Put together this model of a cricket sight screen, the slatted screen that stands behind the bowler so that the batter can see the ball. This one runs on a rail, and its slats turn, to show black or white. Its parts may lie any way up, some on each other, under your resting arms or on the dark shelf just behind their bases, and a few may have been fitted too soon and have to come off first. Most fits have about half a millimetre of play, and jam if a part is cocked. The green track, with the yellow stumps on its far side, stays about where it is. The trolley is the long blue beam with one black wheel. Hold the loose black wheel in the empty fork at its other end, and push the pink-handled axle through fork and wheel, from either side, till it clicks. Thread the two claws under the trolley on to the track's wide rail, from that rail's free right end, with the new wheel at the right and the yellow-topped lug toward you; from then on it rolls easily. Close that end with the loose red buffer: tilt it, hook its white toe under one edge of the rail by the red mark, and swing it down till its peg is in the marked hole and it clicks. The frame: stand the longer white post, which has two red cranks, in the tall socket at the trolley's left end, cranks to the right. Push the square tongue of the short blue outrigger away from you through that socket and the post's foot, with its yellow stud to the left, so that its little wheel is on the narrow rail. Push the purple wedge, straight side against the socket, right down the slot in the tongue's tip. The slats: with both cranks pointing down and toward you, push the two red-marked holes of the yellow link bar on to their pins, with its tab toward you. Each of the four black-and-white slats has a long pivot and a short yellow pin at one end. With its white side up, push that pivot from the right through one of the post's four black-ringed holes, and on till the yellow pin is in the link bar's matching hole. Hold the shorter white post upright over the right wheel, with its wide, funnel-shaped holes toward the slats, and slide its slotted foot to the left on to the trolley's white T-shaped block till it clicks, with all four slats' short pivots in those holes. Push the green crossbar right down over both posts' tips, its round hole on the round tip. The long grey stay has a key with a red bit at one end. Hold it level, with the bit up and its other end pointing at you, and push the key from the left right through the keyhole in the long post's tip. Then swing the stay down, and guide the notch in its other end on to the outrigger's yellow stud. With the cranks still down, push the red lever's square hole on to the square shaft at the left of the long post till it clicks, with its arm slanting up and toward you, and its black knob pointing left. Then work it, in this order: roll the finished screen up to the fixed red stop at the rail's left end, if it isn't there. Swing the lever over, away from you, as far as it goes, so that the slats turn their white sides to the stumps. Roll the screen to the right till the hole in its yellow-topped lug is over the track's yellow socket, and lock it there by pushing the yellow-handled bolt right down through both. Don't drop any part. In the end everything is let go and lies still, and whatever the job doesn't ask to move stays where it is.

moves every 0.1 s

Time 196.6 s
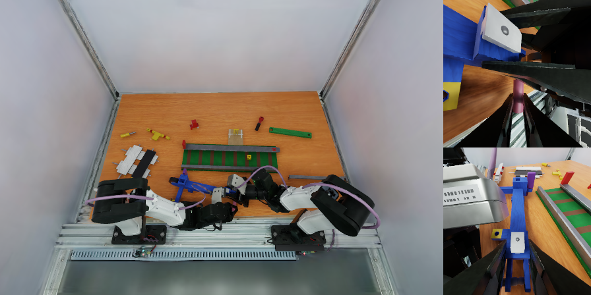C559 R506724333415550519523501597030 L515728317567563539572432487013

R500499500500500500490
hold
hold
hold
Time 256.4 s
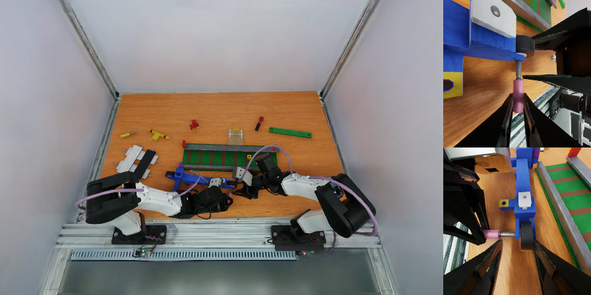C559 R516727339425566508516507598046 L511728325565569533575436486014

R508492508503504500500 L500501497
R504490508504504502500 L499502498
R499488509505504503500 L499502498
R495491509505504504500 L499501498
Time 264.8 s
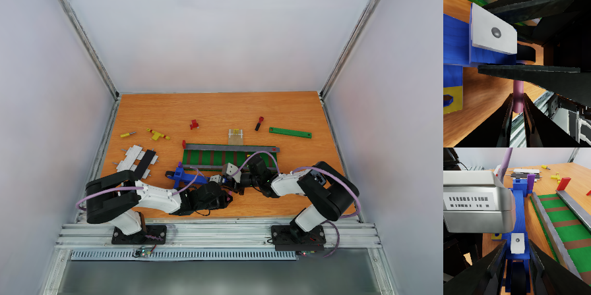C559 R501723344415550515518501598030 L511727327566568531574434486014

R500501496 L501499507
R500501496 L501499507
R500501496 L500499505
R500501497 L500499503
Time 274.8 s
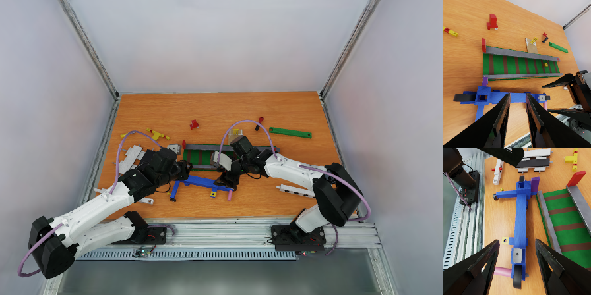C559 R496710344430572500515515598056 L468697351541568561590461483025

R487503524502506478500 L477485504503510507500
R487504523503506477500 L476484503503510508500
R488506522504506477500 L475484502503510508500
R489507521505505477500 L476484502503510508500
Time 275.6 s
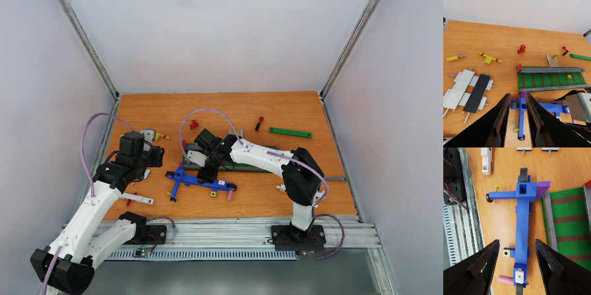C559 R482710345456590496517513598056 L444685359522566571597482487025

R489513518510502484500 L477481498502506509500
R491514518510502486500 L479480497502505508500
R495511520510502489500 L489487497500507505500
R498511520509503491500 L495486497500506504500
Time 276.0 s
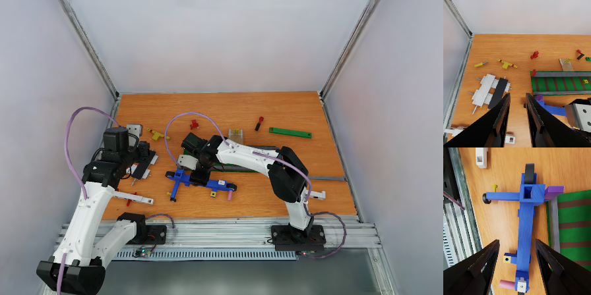C559 R477714344467594496516510598056 L431677360509565575600495492025

R501511520509503492500 L502486497500507503500
R500511520509503493500 L502483498501506502500
R499511519509502494500 L501484499501505502500
R499509519509502495500 L502491500499504501500
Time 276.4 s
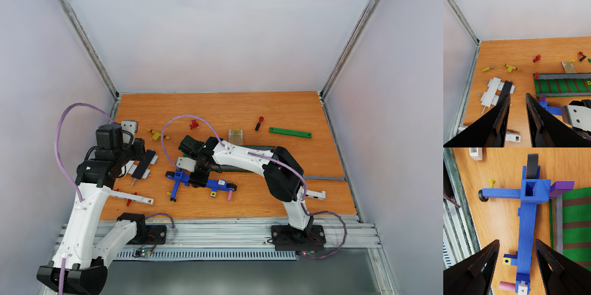C559 R476717343471596496516509598056 L429670360506563578600500493025

R499505521509502496500 L508494500498506500500
R499502522509503497500 L513497500498507499500
R500501522509503498500 L516496500498507498500
R501501522509503498500 L517495500499508498500
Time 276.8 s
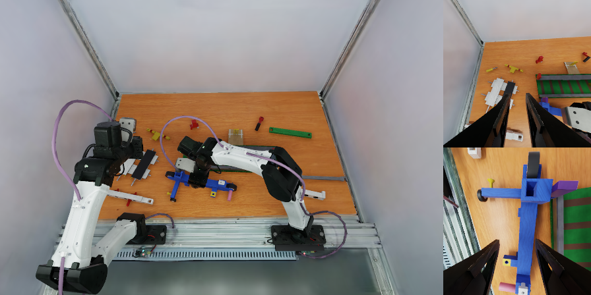C559 R476717343472596496516508598056 L428668360503563578600503494025

R501502521509503498500 L519494500499508497500
R500502520508502498500 L519494501499508497500
R500501517507502499500 L518498500499508497500
R500500514505501500500 L516500500499507496500
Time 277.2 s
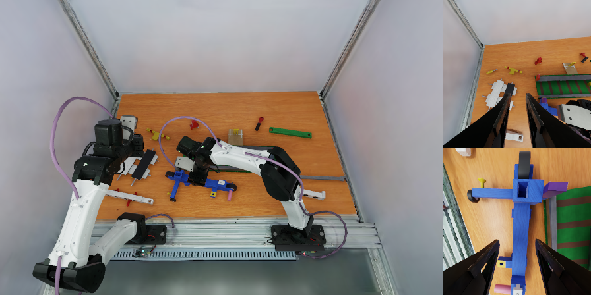C559 R476718346474597502517503599056 L429666361503562578600504493025

R500499508503501500500 L515502499498507496500
R500499505 L515503499498507496500
R500499502 L515503499498507496500
L515502499498507496500
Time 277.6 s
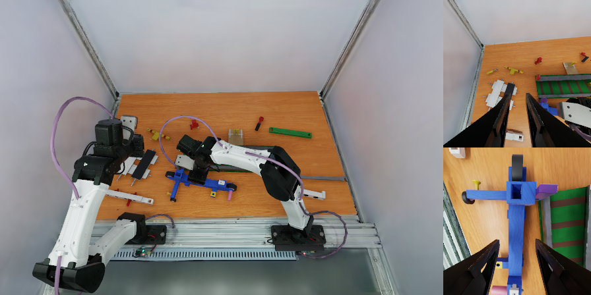C559 R476718348474596504518501598056 L429666361503562578600504492025

L514502499498507496500
L511502499499506496500
L508500499500504497500
L505499499500502498500
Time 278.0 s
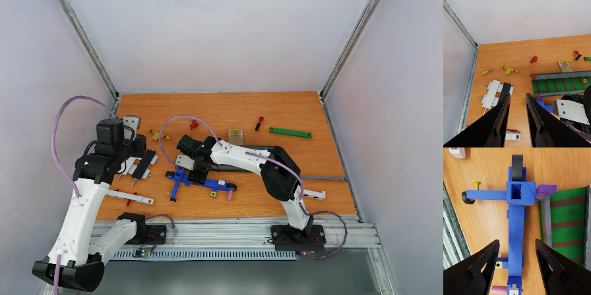C559 R476718348474596504518500598056 L432667361509563577599501488025

L502499500
hold
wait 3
R499505499500501501500
R498510499501503501500
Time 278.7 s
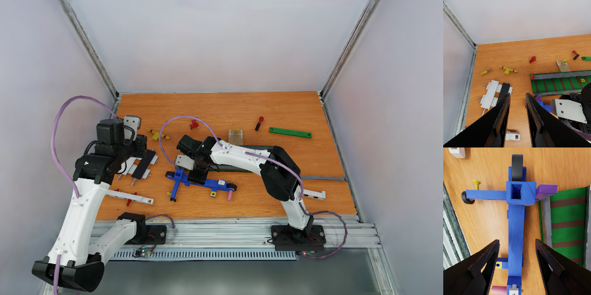C559 R476718348473596505518500598056 L432667361510563577599501487025

R497515499501504501500
R499520497500504500500
R501522497499504499500
R501522497499503498500
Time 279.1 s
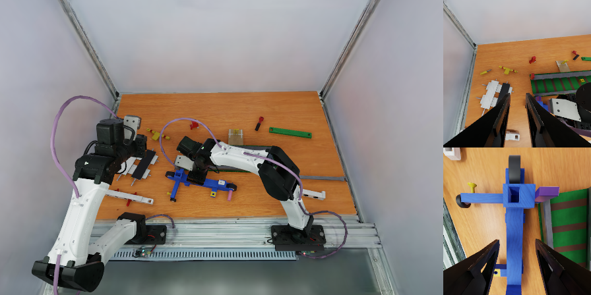C559 R474721349472596506519500598056 L432666361510563577599501487025

R500520497499502498500
R500519497
R501517496
R502516495
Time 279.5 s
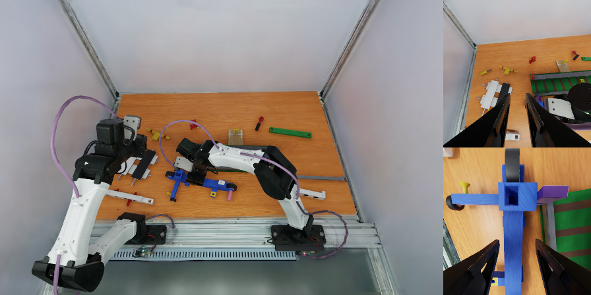C559 R473724350472596505519500598056 L432666361510563577599500487025

R503516494
R503517494499502498500
R504515494499502498500
R504512494499502498500
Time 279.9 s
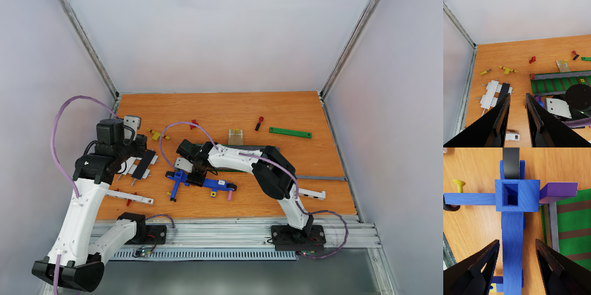C559 R473726350472596505520500598056 L432666361510563577599500487025

R504510494499502498500
R504508494499502498500
R504508494499502498500
R504508494499502498500
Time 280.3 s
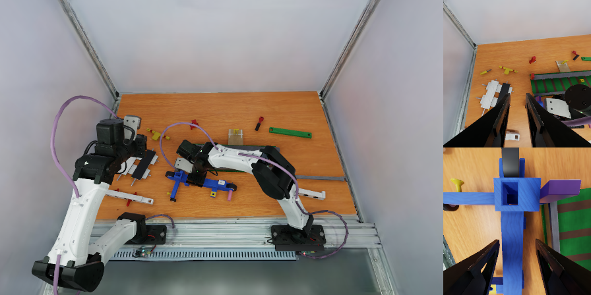C559 R474727350472596505520500598056 L432666361510563577599500487025

R504508494
R502505495
R500502498
hold
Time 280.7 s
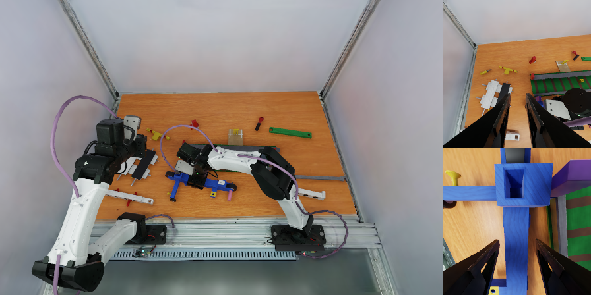C559 R474729348474596505521501598056 L432666361510563577599500487025

hold
R500499501500500500463
R500499501500500500463
R500499500500500500475
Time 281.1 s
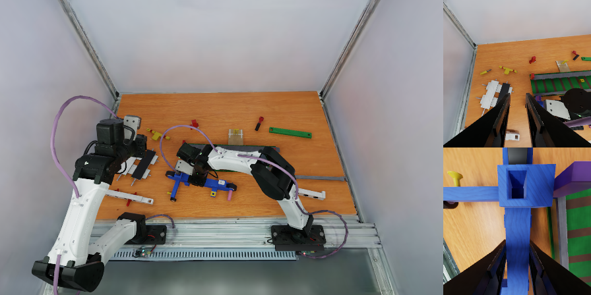C559 R474729348474596505521501598030 L432666361510563577599500487025

R501499501500500500490
R501499501500500500490
R500499501500500500490
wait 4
R503492499500500499490
R505485498499500498490
R506478497499499497490
R506470498499497498490
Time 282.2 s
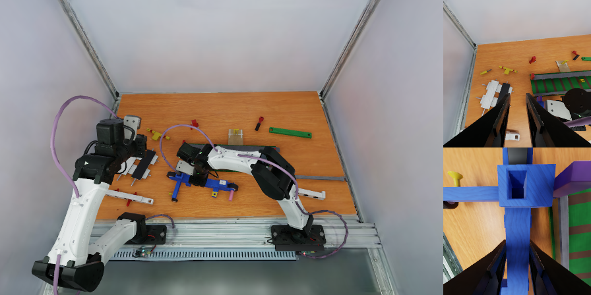C559 R476728347477597503522502598030 L432666361510563577599501487025

R510462508501496499490
R515456519502495501490
R522455529503495501490
R528456536503495502490
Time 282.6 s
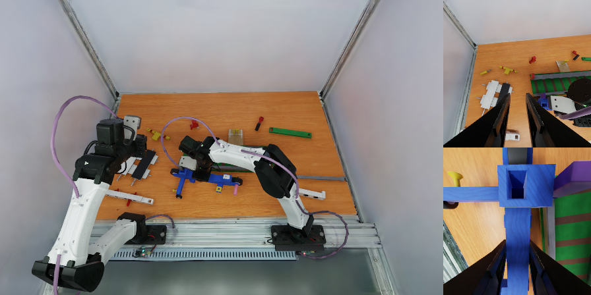C559 R481724352482598502520502598030 L432666361510563577599501487025

R530456536503495503490
R519461523503494504490
R520461521504494504490
R522462523504494504490
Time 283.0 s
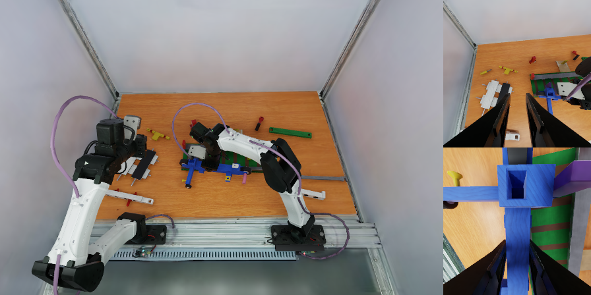C559 R490721361484599500519503598030 L432666361510563577599501487025

R527460527504493505490
R520461523504494506490
R522461523504494506490
R522462520504494506490
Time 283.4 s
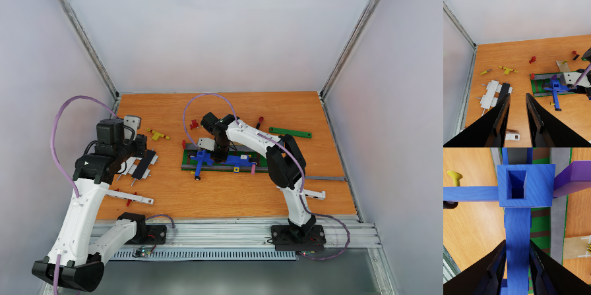C559 R498719369485599501519502598030 L432666361510563577599501487025

R526462520503493506490
R520464515503494506490
R524463518504494506490
R526463517504493506490
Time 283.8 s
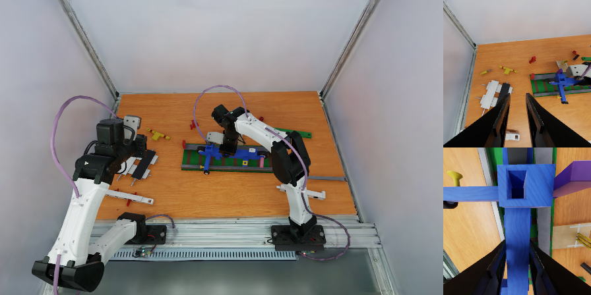C559 R507717375486599500517503599030 L432666361510563577599501487025

R530463518503492506490
R522464514503494506490
R526465514504494506490
R527468512503493506490
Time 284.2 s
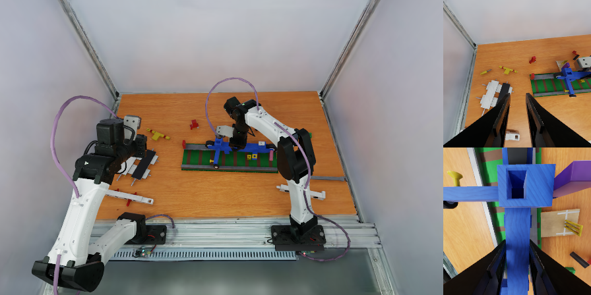C559 R518715382486599499514503599030 L432666361510563577599501487025

R532469511503492506490
R525468509503494506490
R528468510504494506490
R528467509504494506490
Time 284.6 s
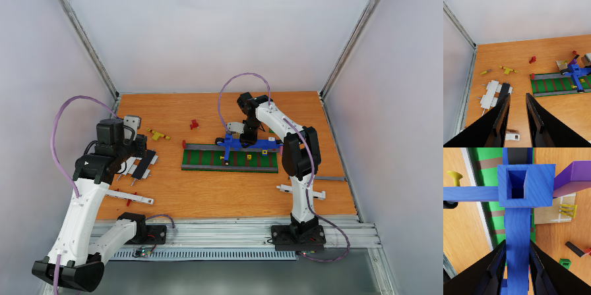C559 R529714386486599497512505599030 L432666361510563577599501487025

R533468509504493507490
R525469506504494506490
R529470506505494506490
R529470504505493506490
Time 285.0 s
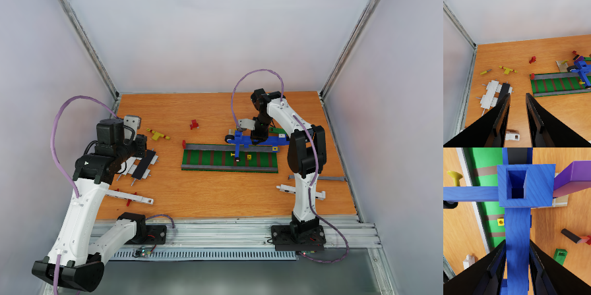C559 R539713389485599496511506599030 L432666361510563577599501487025

R534470504505492507490
R526470502504494507490
R530471502505494506490
R530472501505494506490
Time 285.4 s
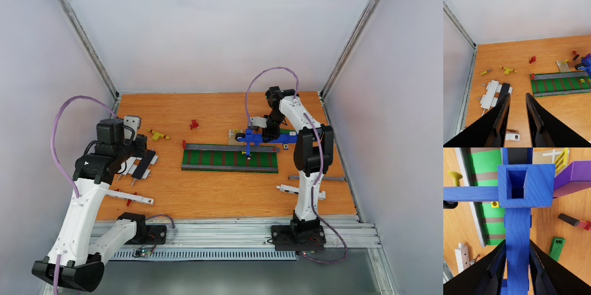C559 R551713392483598496509506599030 L432666361510563577599501487025

R533473500505493507490
R525473499505494507490
R529475499506494506490
R529477498506494506490
